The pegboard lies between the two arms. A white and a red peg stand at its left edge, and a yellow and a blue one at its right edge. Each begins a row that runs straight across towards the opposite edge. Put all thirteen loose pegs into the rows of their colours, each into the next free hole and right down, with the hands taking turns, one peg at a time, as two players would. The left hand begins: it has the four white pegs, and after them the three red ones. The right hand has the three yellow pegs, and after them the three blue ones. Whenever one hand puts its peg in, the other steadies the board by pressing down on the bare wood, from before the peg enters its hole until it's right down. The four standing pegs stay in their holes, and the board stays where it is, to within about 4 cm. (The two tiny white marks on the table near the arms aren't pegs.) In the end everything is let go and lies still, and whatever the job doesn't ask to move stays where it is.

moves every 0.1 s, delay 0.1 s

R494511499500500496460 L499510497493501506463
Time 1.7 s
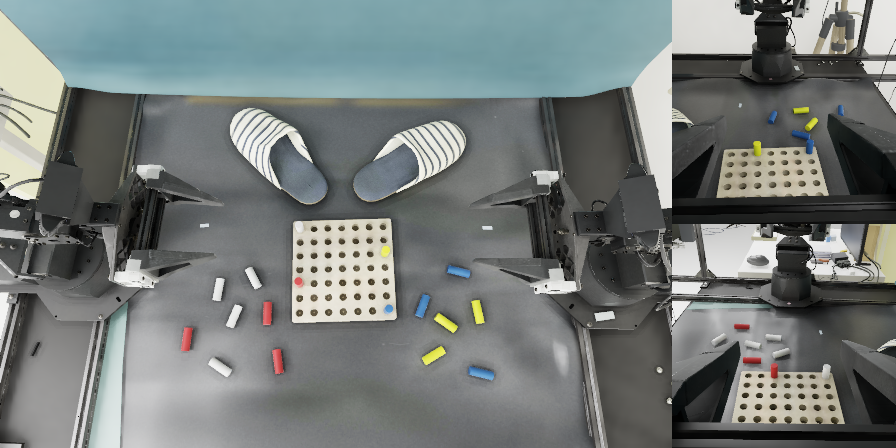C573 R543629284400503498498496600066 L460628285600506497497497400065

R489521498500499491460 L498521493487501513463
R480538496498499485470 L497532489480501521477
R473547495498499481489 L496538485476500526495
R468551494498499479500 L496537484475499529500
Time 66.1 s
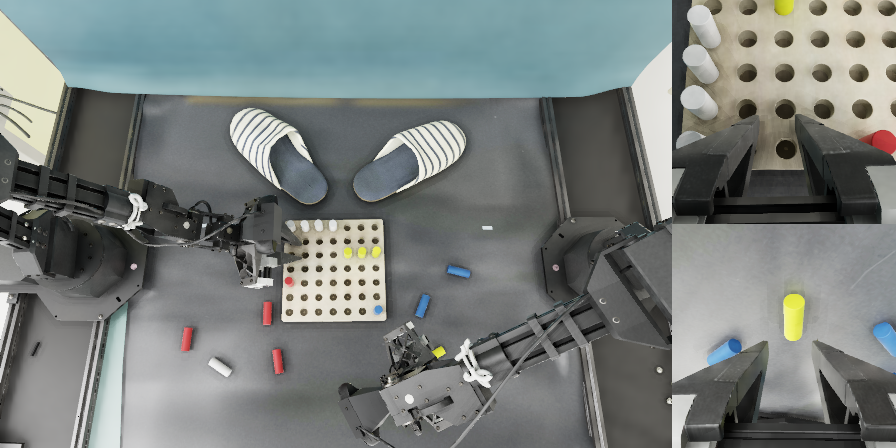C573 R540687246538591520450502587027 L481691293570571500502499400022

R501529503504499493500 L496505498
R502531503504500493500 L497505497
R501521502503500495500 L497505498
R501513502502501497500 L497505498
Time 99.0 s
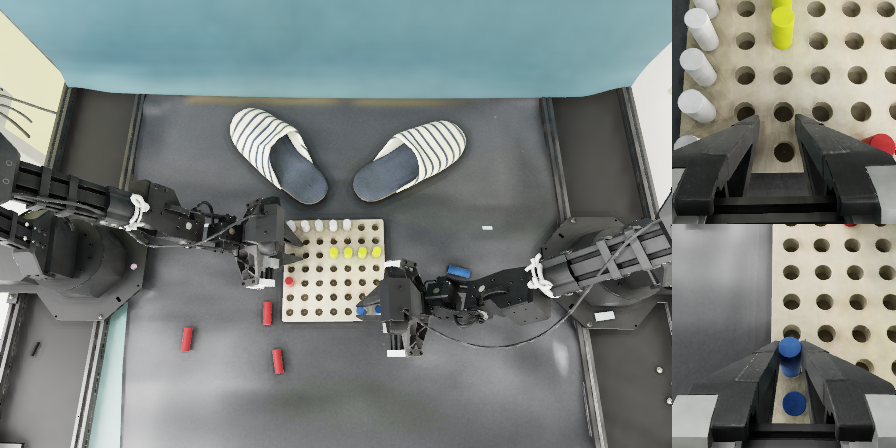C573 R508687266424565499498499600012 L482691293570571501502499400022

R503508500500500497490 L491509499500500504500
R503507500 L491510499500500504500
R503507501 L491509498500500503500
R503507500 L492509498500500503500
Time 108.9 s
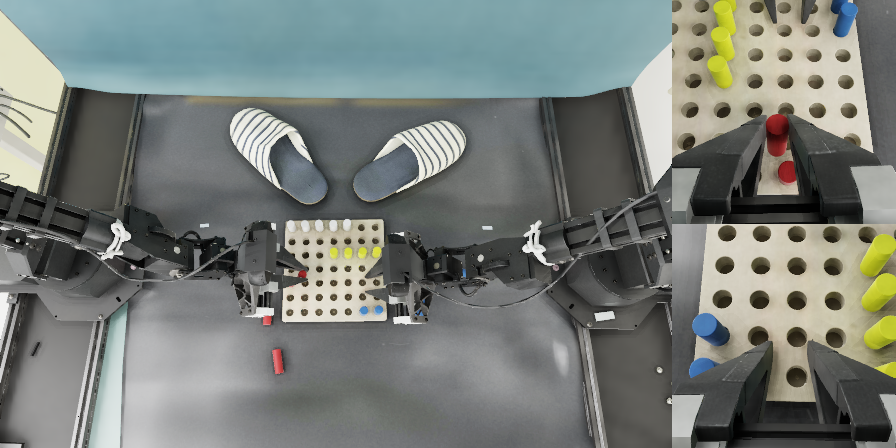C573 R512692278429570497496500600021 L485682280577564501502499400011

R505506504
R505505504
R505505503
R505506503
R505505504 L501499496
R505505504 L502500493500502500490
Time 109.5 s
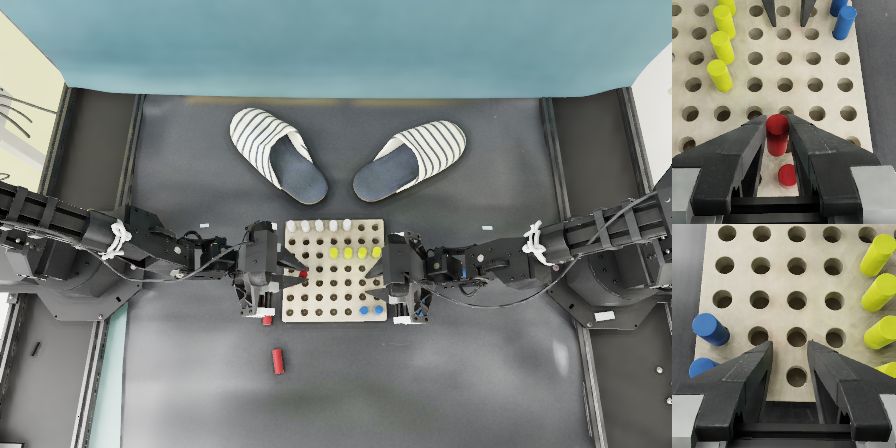C573 R512692278429570497496500600021 L485682280577563501502499400011

R505506504 L502500492
R505505504 L501502493
R505505503 L500502495
R505506504 L500503497499500501490
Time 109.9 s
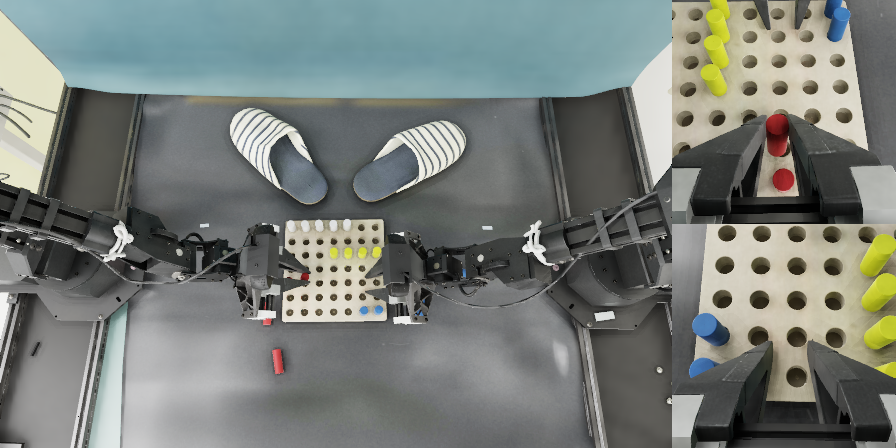C573 R512692278429570497496500600021 L486682279577563500500500400011

R504504504 L500505497
R505505504 L500506497
R505505504 L500505497499500502490
R504505503 L500504497
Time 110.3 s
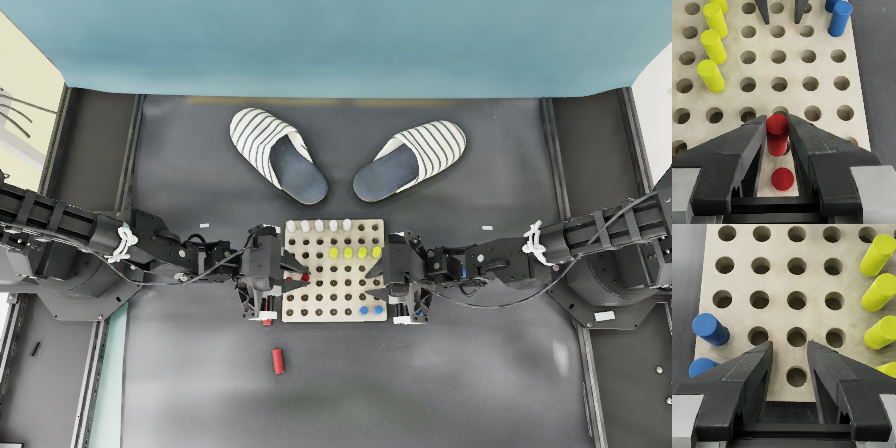C573 R512692278429570497496500600021 L486684279577564500500500400011

R505505504 L500505497
R505505504 L500506498499500502490
R505505503 L500506498
R505505504 L498507498499500503490
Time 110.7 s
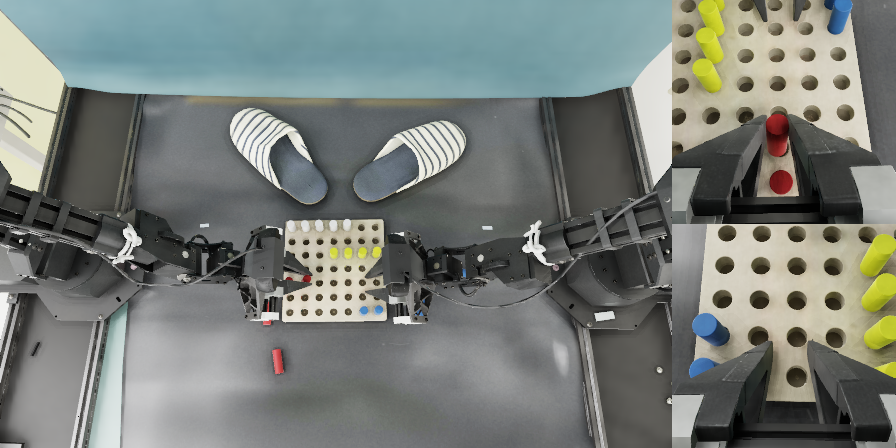C573 R512692278429570497496500600021 L487685279576565500500500400011

R504504504 L497509499499499503490
R504504503 L497508499
R505506504 L498507500500499502490
R505505504 L497506499
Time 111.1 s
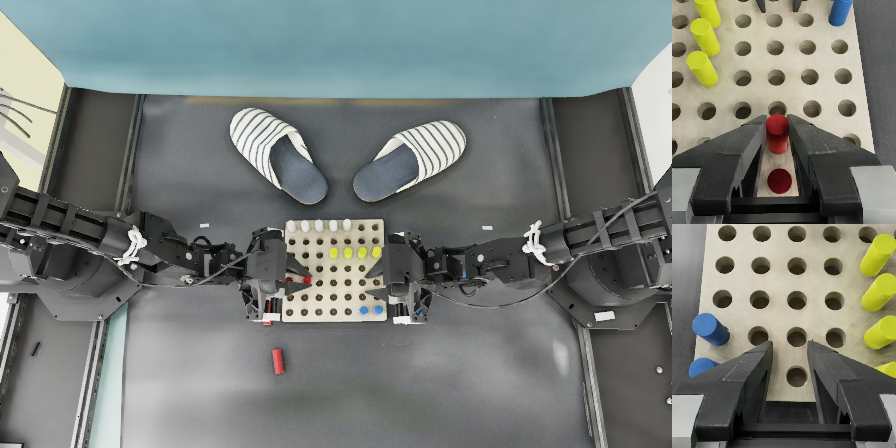C573 R512692278429570497496500600021 L486687279575566500500500400011

R505505503 L497506498500500502490
R505505503 L497505498
R504504503 L497505499
R505505503 L497505499
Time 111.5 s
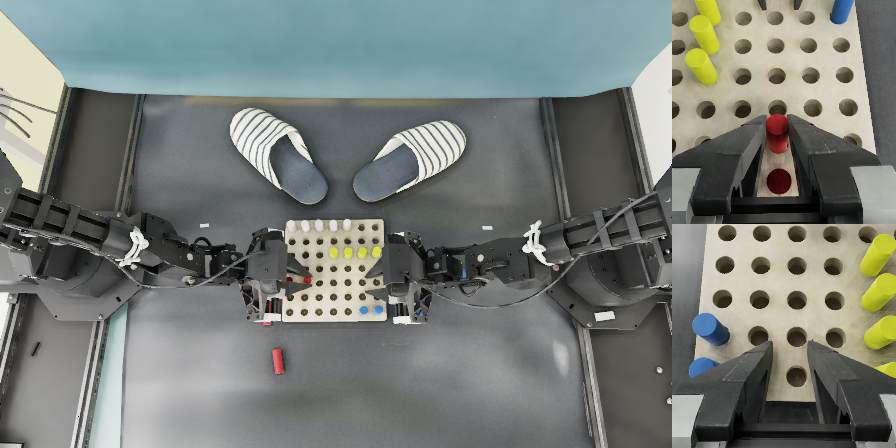C573 R512692278429570497496500600021 L486687279575567500500500400011

R505504503 L497505499
R505505503 L497505499
R504504503 L497505499
R505504503 L497504499
R504505503 L497505499
R504504503 L498502499500500501514
R505505503 L500499500500500500512
R505505503 L500488499499500497508
R504504503 L500476500499500494500
R505485502499501501500 L497472510499500493500
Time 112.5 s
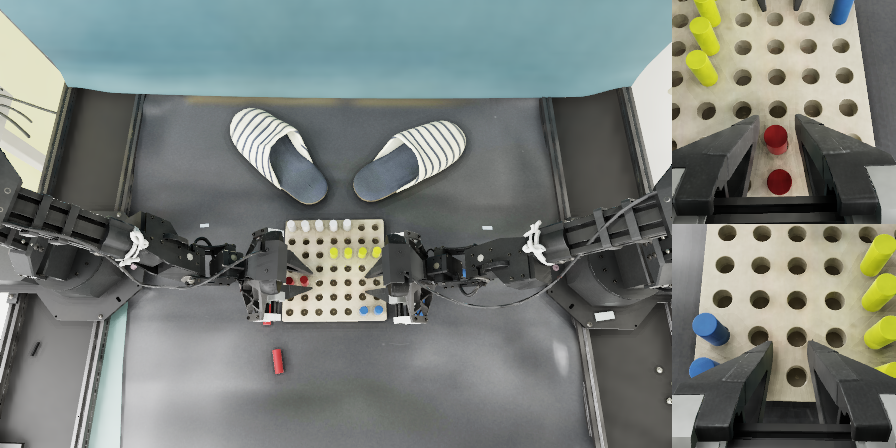C573 R512692278429570497496500600021 L487686279576565500500500400022

R507465501498500504500 L491477520499499494500
R521463504495502494500 L487489531499498498500
R536472508493504482500 L485496536500498500500
R547486511492506471500 L486511528501500505500
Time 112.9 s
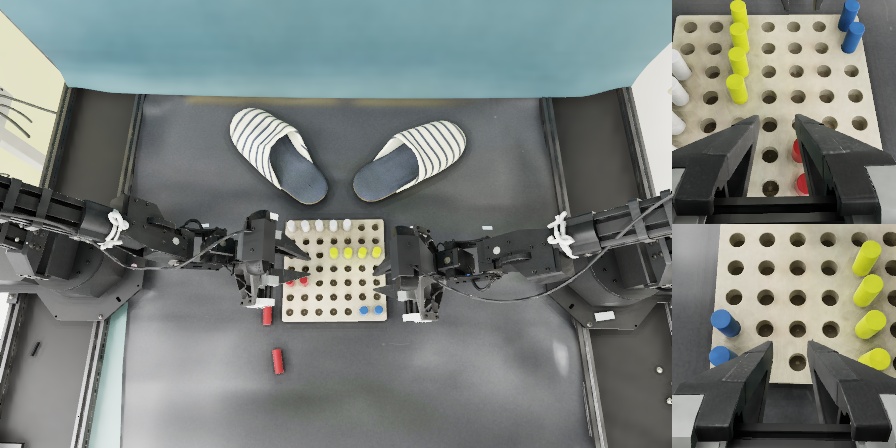C573 R518684278433574495497504600021 L486679285580560500501499400022

R546491510492507467500 L488524519501501509500
R545493509494508464506 L491530507500501510500
R544493510495508462506 L494531503499501509500
R542493509496507461500 L497522501499500506500
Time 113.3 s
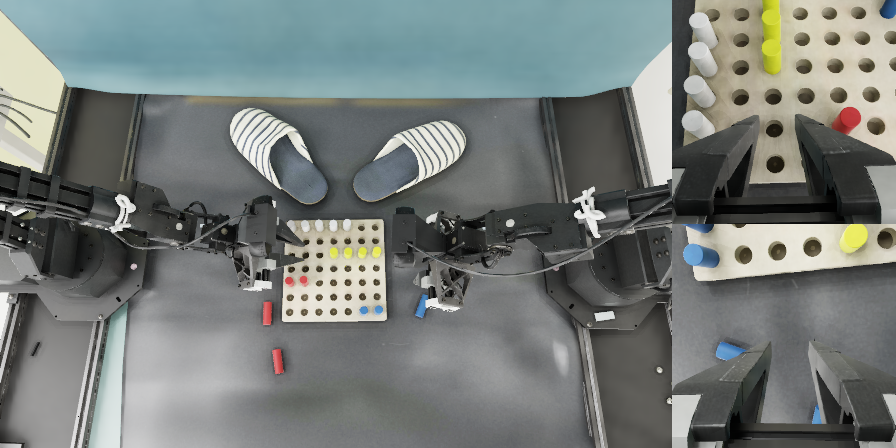C573 R537682282476597491511511599026 L482687291573568499499500400022

R540495509497507459500 L499514502499499504500
R534499508497506462500 L496511502499498504500
R528502506498505466500 L492511501500499506500
R517509504499504475500 L493508501500499505500
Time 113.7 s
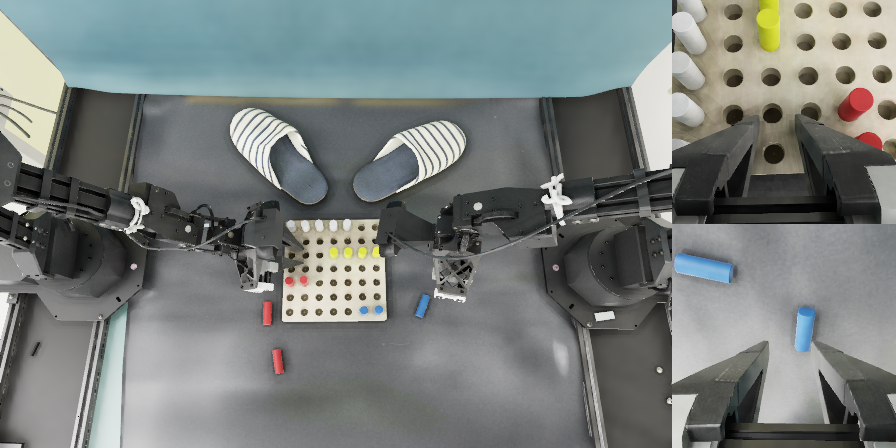C573 R549682284518598489521508598027 L482691291571571499499499400022

R508515503499503482500 L493508501500499504500
R502511502499501490500 L493507501500499503500
R500504501500501496500 L493507501499499503500
L492508501499499504500
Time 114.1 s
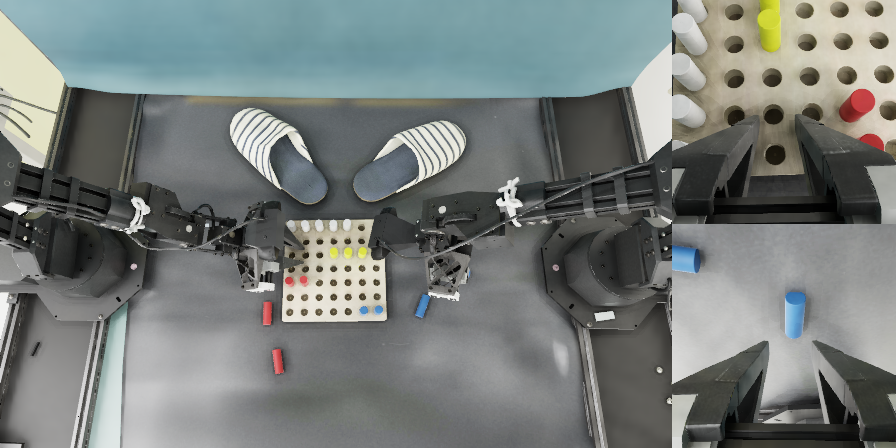C573 R553687285537592487524504597027 L482691291570571499499500400022

R498499501 L493507501499498503500
L493507501499498503500
L493507501499499503500
L492508500499499504500
